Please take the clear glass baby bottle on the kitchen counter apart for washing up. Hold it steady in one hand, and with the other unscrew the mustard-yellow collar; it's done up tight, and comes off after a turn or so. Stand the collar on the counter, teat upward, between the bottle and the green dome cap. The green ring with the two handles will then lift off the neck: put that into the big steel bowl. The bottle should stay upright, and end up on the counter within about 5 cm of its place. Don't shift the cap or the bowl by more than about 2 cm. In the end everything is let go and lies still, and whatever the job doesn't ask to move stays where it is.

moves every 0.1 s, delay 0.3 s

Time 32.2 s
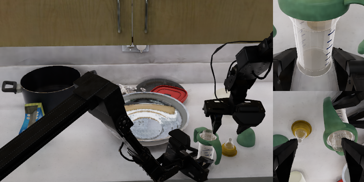C530 R560633419500598518400501497059 L555663429577526558560501420046

R496522496500494499500
R496517495499495499500
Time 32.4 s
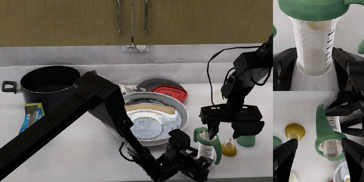C530 R558635417499598521400501492059 L555663429577526558560501420046

R496515495499496499500
R496514496499497499500
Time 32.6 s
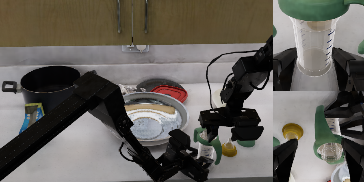C530 R558638418499597523401501490059 L555663429577526558560501420046

R496514496
R497513497
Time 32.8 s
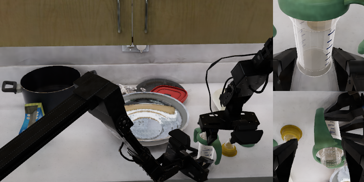C530 R557640418499597523401501489059 L555663429577526558560501420046

R496512498
R496511498
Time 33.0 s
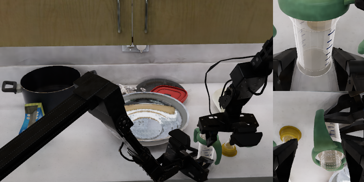C530 R557642418499597524401502487059 L555663429577526558560501420046

R496508499
R496505500
